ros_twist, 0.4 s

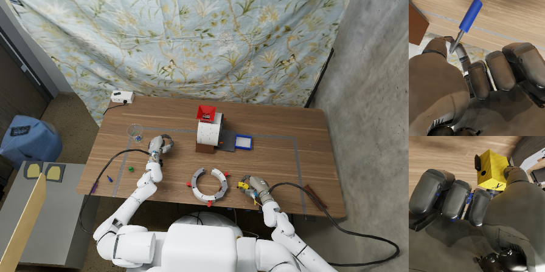R 384 -178 97, 16 48 -86, -96 29 -2, 21, tips -34 -157 232, -32 -188 233, -9 -152 134, 12 -153 130, 32 -157 124. L 647 226 83, 54 -50 -68, 75 65 12, 2, tips -47 161 222, -48 174 224, -23 155 127, -2 156 126, 18 164 119. Camera -106 5 1329, 54 2 -84, 6 -100 1

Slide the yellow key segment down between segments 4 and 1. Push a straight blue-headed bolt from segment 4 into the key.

right_twist: {linear: {x: 0.076, y: 0.103, z: 0.041}, angular: {x: -0.01, y: 0.00, z: 0.17}}
right_gripper: {position: 0.000}
right_thumb: {thumb_x: 0.000, thumb_y: 0.000, thumb_z: 0.000}
right_index: {index_x: 0.000, index_y: 0.000, index_z: 0.000}
right_middle: {middle_x: 0.000, middle_y: 0.000, middle_z: 0.000}
right_ring: {ring_x: 0.000, ring_y: 0.000, ring_z: 0.000}
right_little: {little_x: 0.000, little_y: 0.000, little_z: 0.000}
left_twist: {linear: {x: -0.029, y: -0.005, z: -0.011}, angular: {x: 0.36, y: 0.16, z: -0.17}}
left_gripper: {position: 0.000}
left_thumb: {thumb_x: 0.000, thumb_y: 0.000, thumb_z: 0.000}
left_index: {index_x: 0.000, index_y: 0.000, index_z: 0.000}
left_middle: {middle_x: 0.000, middle_y: 0.000, middle_z: 0.000}
left_ring: {ring_x: 0.000, ring_y: 0.000, ring_z: 0.000}
left_little: {little_x: 0.000, little_y: 0.000, little_z: 0.000}
